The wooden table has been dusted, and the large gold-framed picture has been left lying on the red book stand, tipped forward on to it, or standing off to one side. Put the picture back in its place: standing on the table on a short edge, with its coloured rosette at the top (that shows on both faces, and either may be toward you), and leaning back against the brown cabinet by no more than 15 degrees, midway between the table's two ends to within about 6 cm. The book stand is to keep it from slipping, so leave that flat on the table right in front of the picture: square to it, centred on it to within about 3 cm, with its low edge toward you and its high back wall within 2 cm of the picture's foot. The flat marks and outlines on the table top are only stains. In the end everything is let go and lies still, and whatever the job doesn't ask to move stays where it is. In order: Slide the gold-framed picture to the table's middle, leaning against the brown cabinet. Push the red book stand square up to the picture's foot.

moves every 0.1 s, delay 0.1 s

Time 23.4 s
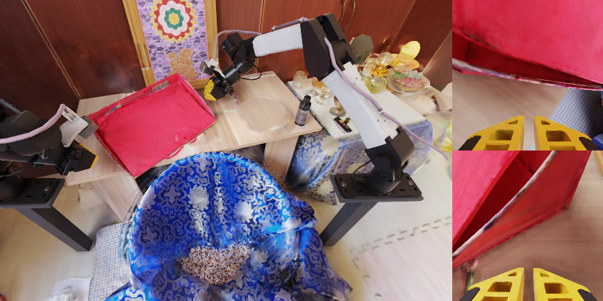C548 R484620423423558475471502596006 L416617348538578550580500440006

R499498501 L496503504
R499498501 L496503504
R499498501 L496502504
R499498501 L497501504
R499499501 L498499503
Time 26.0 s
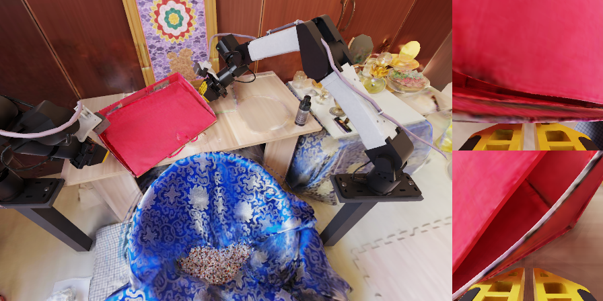C548 R478621421421557477473500596005 L420620354537578550580500440006

R488501460494492499500 L516481511505498492500
R494500464494495500500 L514480522506500493500
R501500468495498500500 L514479533507503493500
R507497472495501500500 L514477543509506494500
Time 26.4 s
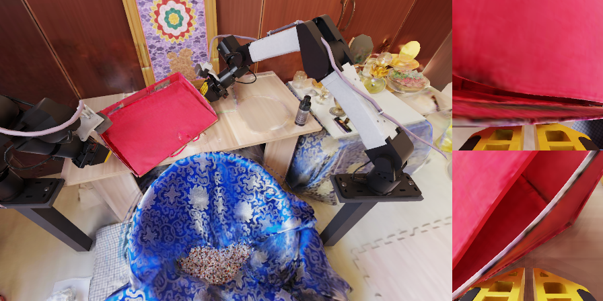C548 R480624422421557480476500597005 L421620357540578549580497440006

R507488474496502501500 L515477545510511495500
R506481475496503502500 L519476543510515495500
R505479475496503503500 L521478540509519496500
R504478474496503504500 L524479536508521496500
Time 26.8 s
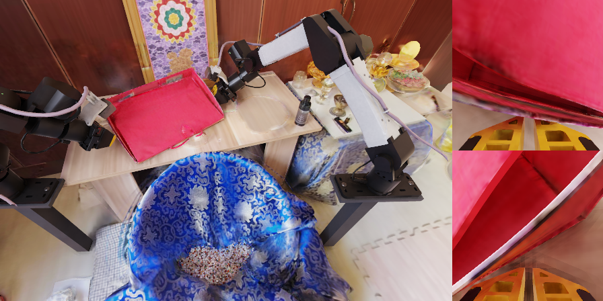C548 R488626425420559490488500599004 L419620372541576551578500437006

R505477476496503504500 L529476535508523495500
R507476479496503504500 L533474536508525493500
R508475483497504504500 L535471539508525492500
R508475486498505505500 L537470540508525491500
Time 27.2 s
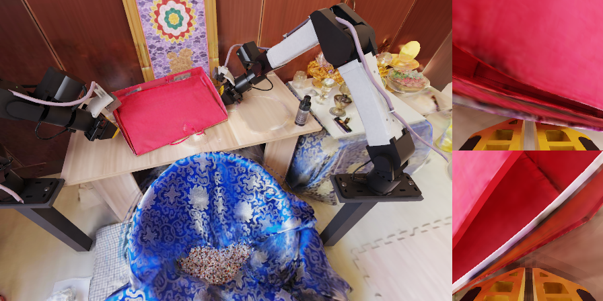C548 R494627425420559497498501600004 L418622382545576547570503428006

R508474487499506505500 L538469540508525490500
R509474488499506505500 L539469540508525489500
R509473489499506505500 L539470540508525489500
R508472491499507505500 L540470540508526488500
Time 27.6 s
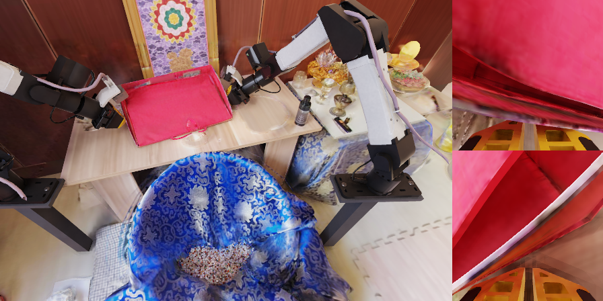C548 R501627427420559507510501600004 L420623394551576540559503420006

R508472492500507505500 L540471539508525488500
R501472491500504505500 L537471526508522488500
R498472492500502505500 L536471522507521488500
R497472494501501505500 L534473521506520488500
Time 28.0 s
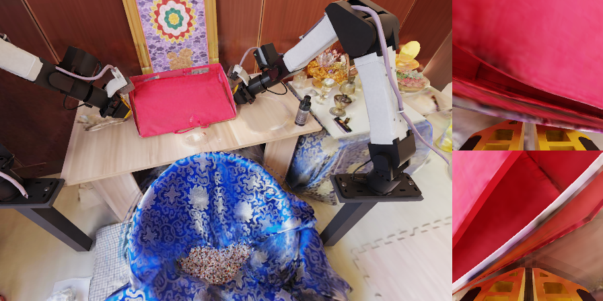C548 R506627429421560514520502598004 L423622403556575536550504413006

R496472493502500505500 L534472521506517487500
R493471494502499505500 L532473518505516487500
R491471495502498506500 L531474515505515487500
R490471497503498506500 L530473516505514487500
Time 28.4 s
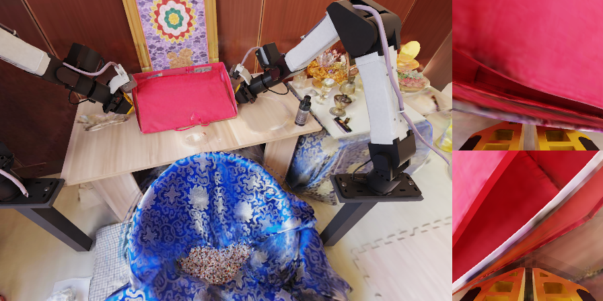C548 R508627430422560517524503597004 L424622409559574533545504411006

R489471496503497506500 L530474511504513488500
R488471498503497506500 L529474511504512488500
R488471500503497506500 L529474511504512488500
R487470501503497506500 L528475512504512488500
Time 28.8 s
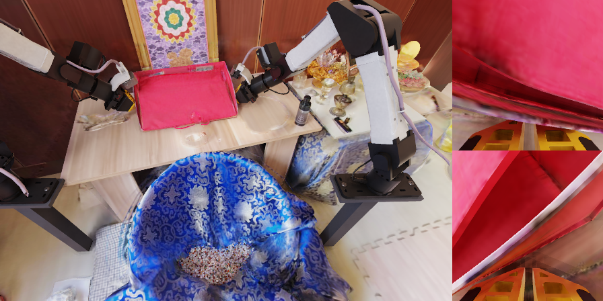C548 R509627431422560518525503597004 L424622412561573533544504410006

R486471503503497506500 L527475511504512489500
R486473502503496505500 L527475509504512489500
R486475499503496505500 L528475507504512489500
R486478496502496505500 L528475505504511489500
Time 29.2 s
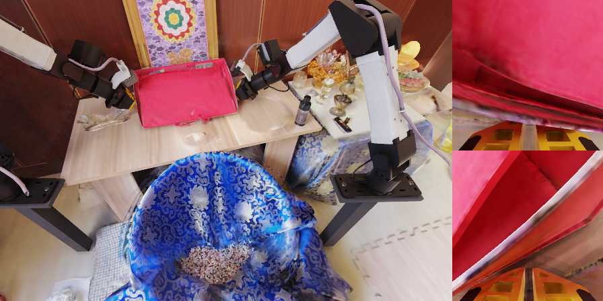C548 R508624434422559519526502597004 L424622415561572533543504410006

R486481494502496505500 L528475503503511489500
R486481494502496505500 L528475503503511489500
R486481493502495505500 L528475503503511489500
R486481493502495505500 L528475503504511489500
R486481493502495505500 L528475503504511489500
R486481494502495505500 L527475503503511489500
R487485494501495503500 L525479503504509490500
R487489494500495502500 L523482503504508492500
R487493494500495500500 L521486502503507493500
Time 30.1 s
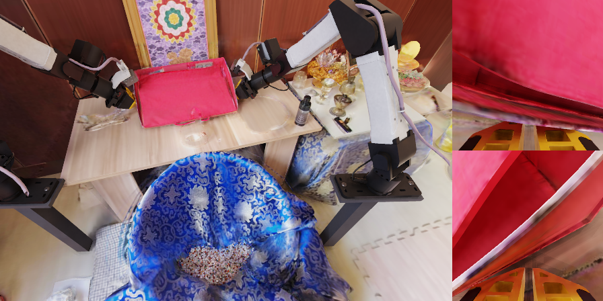C548 R508625434422560519526503597004 L424622415562572532542504410006

R487496493500494499500 L518490502503506494500
R487497493500494499500 L516492501503505495500
R486497494501495499500 L514496499502504496500
R491495497502496500500 L510498497500503497500
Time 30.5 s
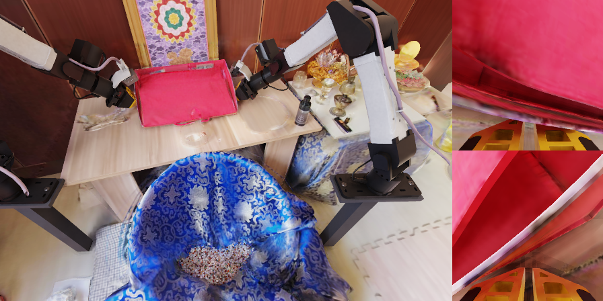C548 R508627435424563516525505597004 L424622416561571535543506410006

R496495499502498500500 L507500495499503497500
R502495503502500499500 L503502494498503498500
R508496506502501498500 L498504493497502499500
R515492509502501498500 L492500491497502499500
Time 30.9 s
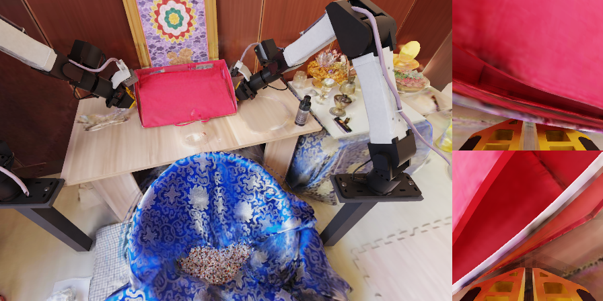C548 R508627435425564516525505597004 L423623415561571535544506410006

R521489511502501498500 L486494490498502499500
R526483513503501499505 L482486490500503498500
R530478517504501500505 L484477491502505497500
R530468516505501500513 L487469489503506496515
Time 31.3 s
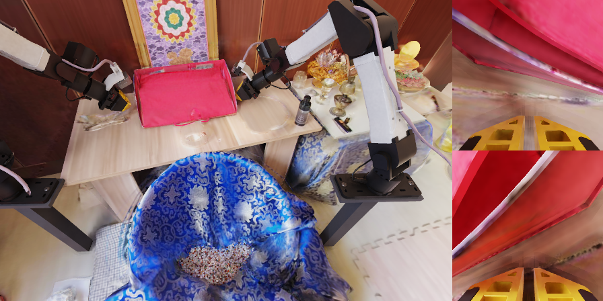C548 R513628436425565514524507597008 L415622413557575534547504412006

R528457515506501500511 L491465486503507496515
R524441514507501501528 L493454483503507495529
R522428515508500502523 L494446482503507495522
R521424515509500503529 L495441486505506495528
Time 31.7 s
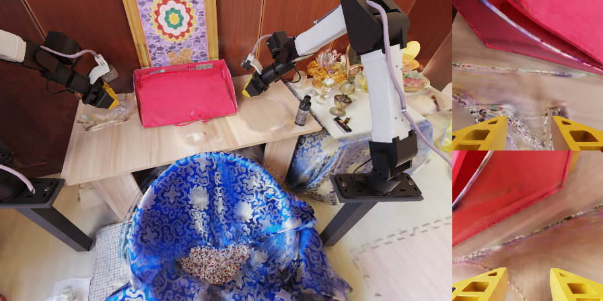C548 R521619438427567513526510596041 L409613406557577530547500412041

R521427514509500503519 L498437493507506494519
R519439510508500502520 L501442498508506494519
R517449507507499502512 L502450499508506494511
R513462505507499501506 L505464500507506494505
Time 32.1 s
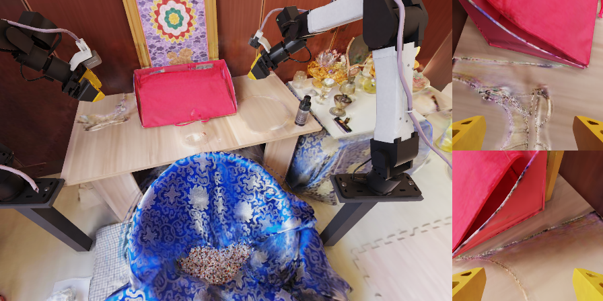C548 R525604441426566514525508596070 L405600402557576531547501411069

R510471504506500501500 L507473502506506494500
R508477502506500501500 L509479503505506495500
R508478502505501501500 L509480503504505495500
R508478501505501501500 L509480504505505495500
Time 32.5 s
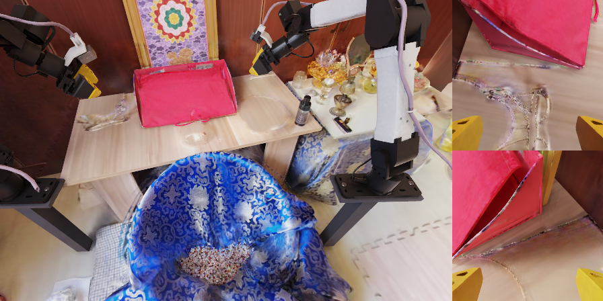C548 R525602442426565514524507597070 L405598402558575532546502411070

R508479501505501501500 L509481503504505495500
R508479501505501501500 L509481503504505495500
R508479501505501501500 L509480503504505495500
R508479501505501501500 L509480504505505495500
R508479501505501501500 L509481504505505495500
R507482501504501500500 L509481504505505495500
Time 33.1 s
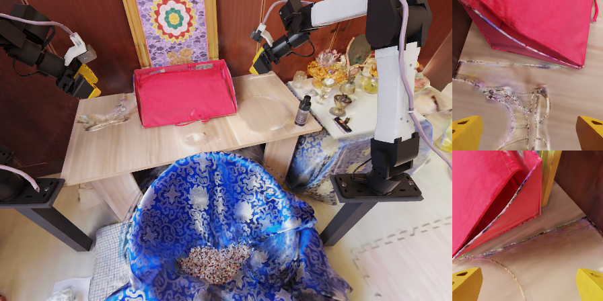C548 R526599442425564516525504597070 L405598402557576532546502411070

R505492500 L509481504505505495500
R503502499 L509481504505505495500
R502505499 L509481504505505495500
R502505499 L508484503504504496500
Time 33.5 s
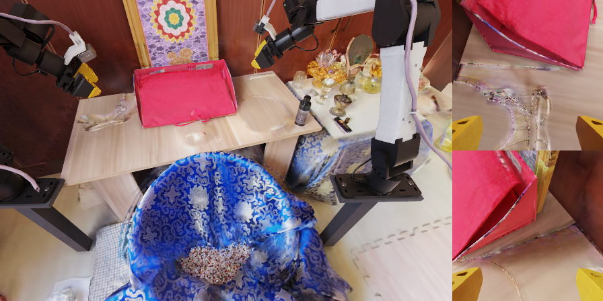C548 R527595443425563518525502597070 L405596403559574532544503410070

R502505499 L505489501502503497500
R502505499 L503494499
R502505499 L502496499
R502505500 L501497499
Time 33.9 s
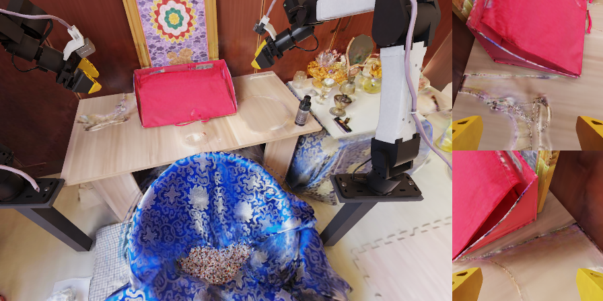C548 R527596443425563518525502597070 L407594403562572532542504410070

R502504500 L501497499
R502504500 L501497500
R502504500 L501497500
R502504500 L501498500
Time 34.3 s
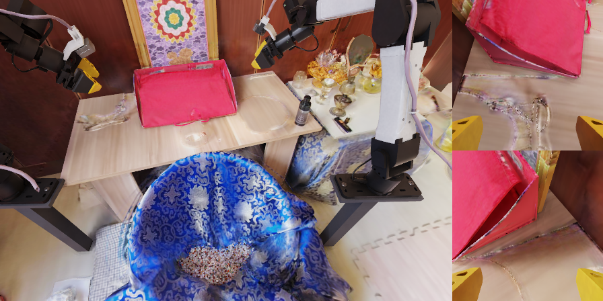C548 R527596442425564518525502597070 L407594403562572532542504409070

R502504500 L501498499
R502504500 L501498499
R502504500 L501498499
R502504500 L501498499
R502504500 L501498499
R501504500 L501498500
R501504500
R501503500
R501504500
R501504500
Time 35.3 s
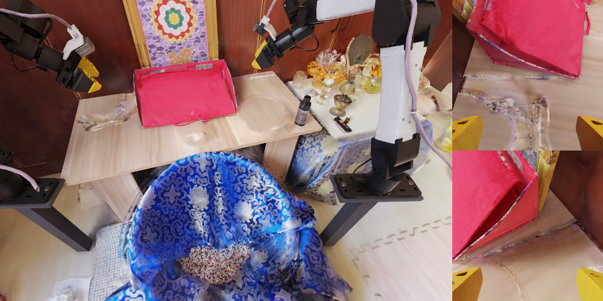C548 R527596442425564518525502597070 L407593403562572532542504409070

R501504500
R501503500
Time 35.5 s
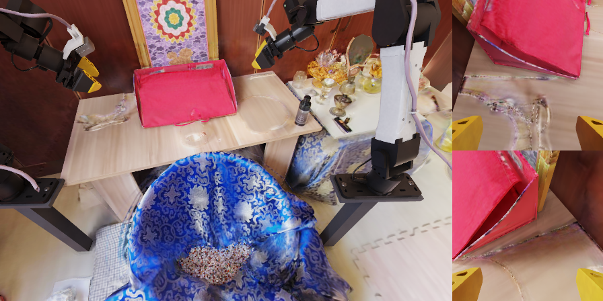C548 R527596442425564518525502597070 L407593403562572532542504409070

done
